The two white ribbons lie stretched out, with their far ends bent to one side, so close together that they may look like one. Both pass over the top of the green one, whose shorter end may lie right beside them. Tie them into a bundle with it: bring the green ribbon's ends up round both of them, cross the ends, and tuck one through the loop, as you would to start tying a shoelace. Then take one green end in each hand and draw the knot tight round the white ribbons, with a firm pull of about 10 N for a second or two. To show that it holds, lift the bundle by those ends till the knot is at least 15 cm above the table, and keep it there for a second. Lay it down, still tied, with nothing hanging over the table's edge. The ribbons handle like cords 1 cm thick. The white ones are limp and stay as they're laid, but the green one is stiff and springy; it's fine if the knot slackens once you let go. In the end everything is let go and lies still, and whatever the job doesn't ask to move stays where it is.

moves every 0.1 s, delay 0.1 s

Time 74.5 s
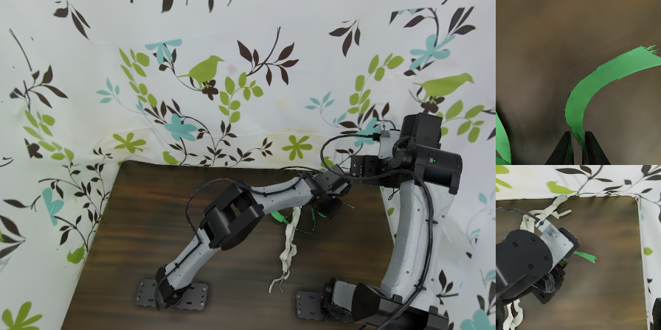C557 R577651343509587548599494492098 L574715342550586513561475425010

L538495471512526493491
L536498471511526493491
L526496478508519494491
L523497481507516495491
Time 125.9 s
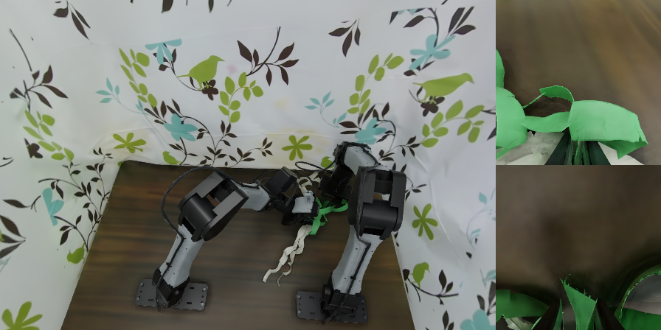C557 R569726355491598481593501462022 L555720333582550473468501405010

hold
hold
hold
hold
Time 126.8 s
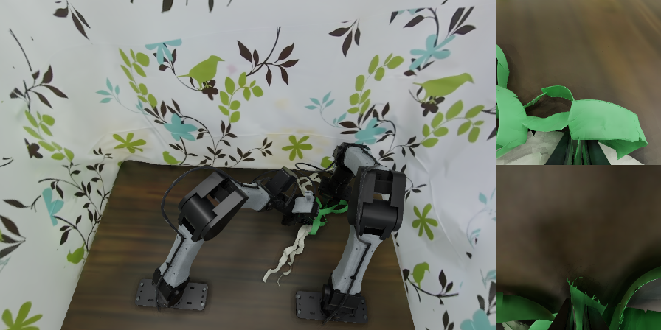C557 R569726354491598481592501461009 L555720333582550473468501405010

R500500501500500500491
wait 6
R502492498501497507491 L490498500498496501491
R504484495501493515491 L480495500497491501491
R504478493504490521491 L466495499495486502491
R504475496508489524491 L458499499492483503491
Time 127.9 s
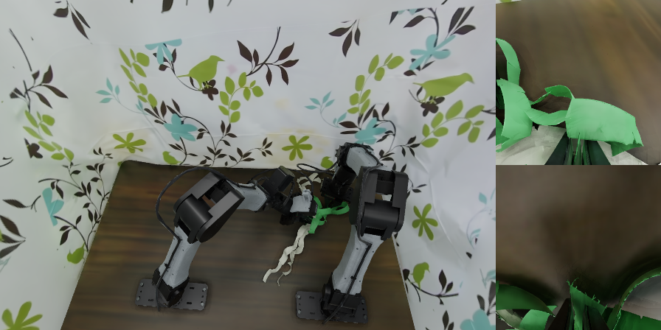C557 R570725352486597478593505463009 L553717334584549477472502404010

R500477497512488523491 L454504497490482504491
R497476498515488522491 L453506497489482505491
R495477498515490518491 L461509496490485505491
R493479493515491517491 L462508497490485505491
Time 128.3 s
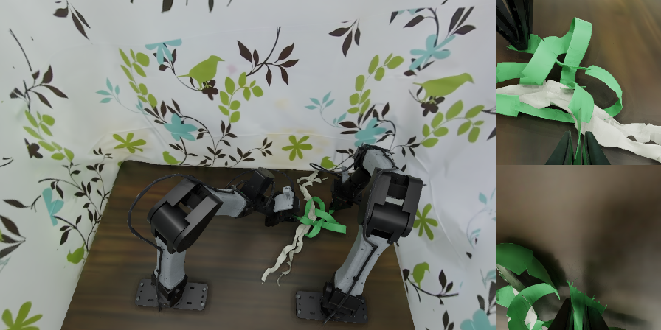C557 R571721349469593482593525472009 L540714334587549488488497401010

R492483489515492517491 L458509496490485504491
R493485489515492517491 L455509496490485504491
R494485491517493517491 L454509496489485504491
R494485492518493516491 L454510495489485504491
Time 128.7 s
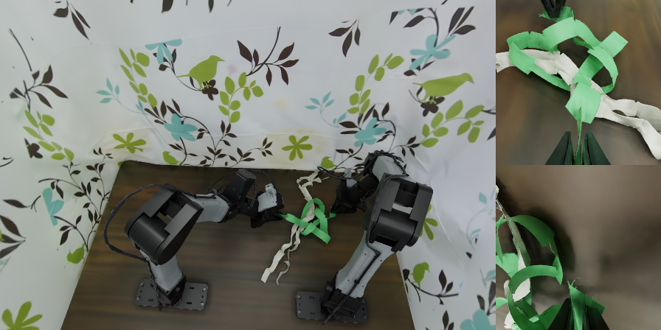C557 R570718345457589488589541480009 L528712335587549497502490400010

R494485491518493516491 L454510493488486504491
R493485492519493515491 L455510491488487503491
R493486493520493514491 L455510491488487502491
R494486493520494513491 L455510490488488502491
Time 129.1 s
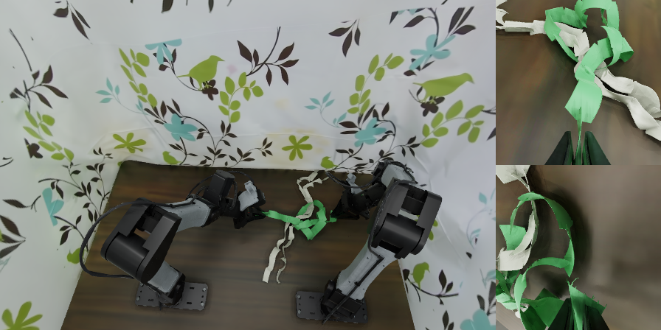C557 R569716340445583496583555489009 L513710336585552507518483403010

R494486494520494511491 L455510489487489501491
R493487494521495511491 L456509489488491499491
R493487494521495510491 L457508488490492498491
R494488498517497508491 L473508488494497498491
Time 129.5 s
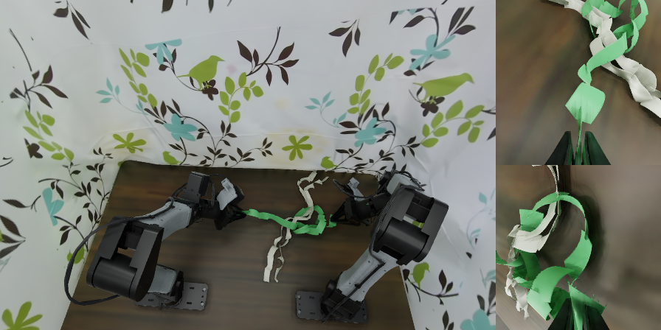C557 R567715336436577504577564501009 L498710336583555514534471410010

R494488498517497507491 L474507489495498498491
R494489497518497507491 L469508488492496498491
R494489494520498508491 L461506492492494497491
R496490498517498506491 L473502498498497498491
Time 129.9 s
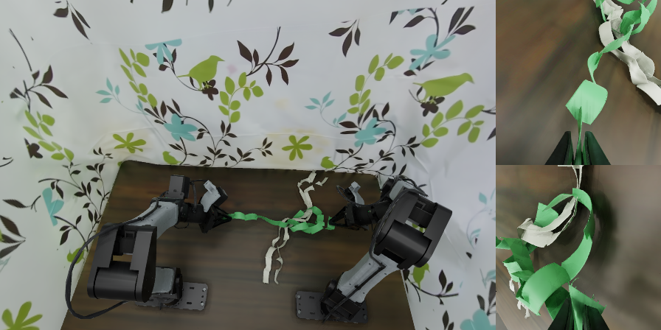C557 R565713334431571510572569509009 L487710333582555514541461418010

R496489498517498505491 L473501501500498498491
R496489497518498506491 L468504498496497497491
R496490495519499506491 L462506499494496497491
R498491496519498506491 L459506501497497497491
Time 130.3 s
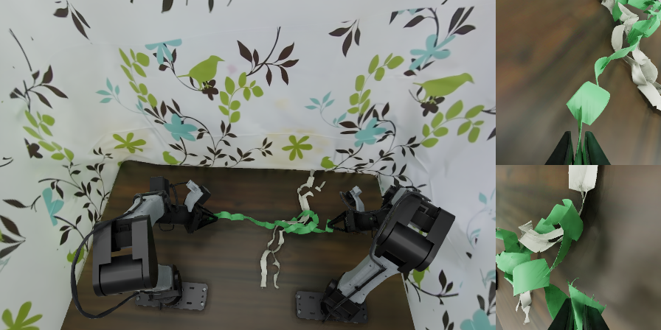C557 R564713331426565516567572518009 L476709333583554517546453425010

R497490496519497507491 L459505500498499497491
R498490498516498506491 L469507500500501499491
R499492498513498507491 L472508500500503499491
R500494498510498507491 L473508497498504498491
